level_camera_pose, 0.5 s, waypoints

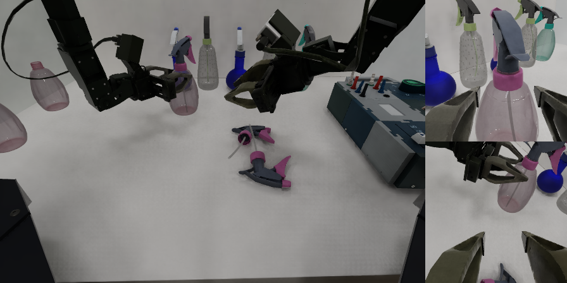R 45 181 415, -72 44 53, 47 -25 85, 41. L -86 198 547, 66 7 75, 75 -3 -66, 60. Camera 310, -1 60 80, 100 1 0
R511545354428544553547475585041 L478549387566507575575497434060

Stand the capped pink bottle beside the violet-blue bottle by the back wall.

R515549343441570539499450587042 L446546423521506597598499479020
